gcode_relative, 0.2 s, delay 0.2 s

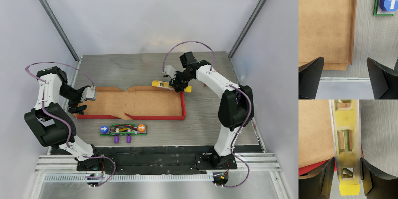R 406 -136 104, 25 42 -87, 95 -27 15, 43. L 270 378 135, 0 -41 -91, -100 -1 1, 80. Camera -112 24 853, 50 1 -87, -1 -100 -2

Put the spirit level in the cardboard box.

T1 G91 G1 X-3.0 Y11.2 Z-0.8 A-0.4 B-0.3 C2.2 S0.0
T2 G91 G1 X0.0 Y0.0 Z0.0 A0.0 B0.0 C0.0 S80.4
